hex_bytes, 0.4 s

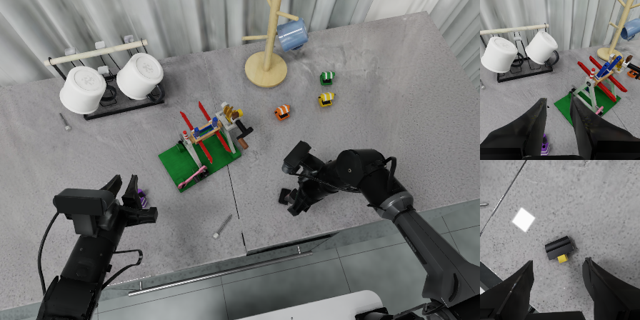R 127 698 220, -37 93 6, 62 19 76, 53. L -220 545 189, 6 41 91, 100 0 -6, 24. Camera 759, -1 92 40, 100 1 0

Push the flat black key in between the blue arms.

7ED8077CB85A7FDA5F755800800800800800800BEA
